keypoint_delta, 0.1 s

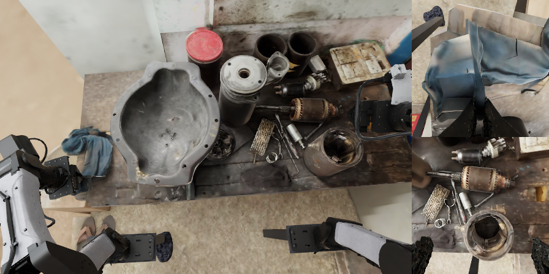R 392 554 253, -5 89 46, 100 3 6, 94. L -367 752 136, 11 98 15, -28 -12 95, 9. Camera 872, 1 94 33, 100 -1 0

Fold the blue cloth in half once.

L499479531514503481514498499
